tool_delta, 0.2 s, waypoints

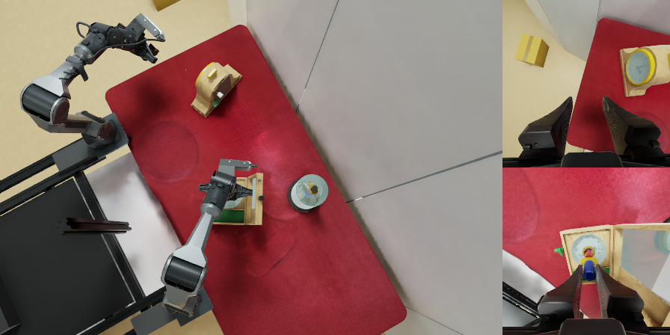R -77 1267 124, 0 100 0, 99 0 -10, 20. L -331 1195 593, 31 90 31, 71 0 -70, 51. Camera 1397, 0 99 16, 100 0 0

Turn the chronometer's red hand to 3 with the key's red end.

R501500506501500500497 L500500500500500500499
